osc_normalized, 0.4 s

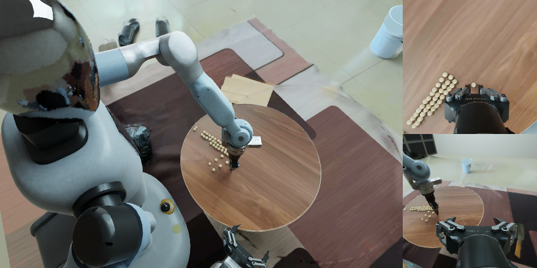R 307 -323 266, 79 23 -57, 27 -96 -1, 104. L 457 -19 15, 0 0 -100, -50 -87 0, 19. Camera 83 -387 1152, 26 44 -86, 86 -51 0

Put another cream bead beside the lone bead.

[0.000, 0.000, 0.000, 0.000, 0.000, 0.000, -1.00, -0.020, 0.117, 0.173, 0.000, 0.000, 0.000, 0.62]
